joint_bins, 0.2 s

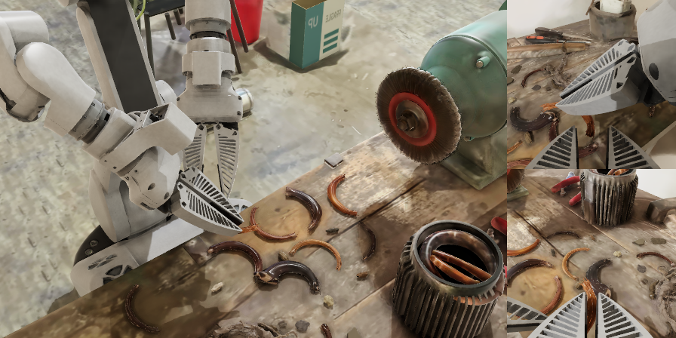R joints -39 -53 -13 -113 32 -54 35, 586 -168 94, 49 53 -70, 74 -68 0, 11. L joints 35 9 44 -119 -50 66 44, 522 -162 98, 65 -43 -63, -55 -83 0, 32. Base. Camera 1091 -493 770, -59 43 -69, 58 81 0

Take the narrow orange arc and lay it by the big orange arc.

127 128 130 125 129 126 127 15 128 128 128 128 127 128 129 72 128 128 128
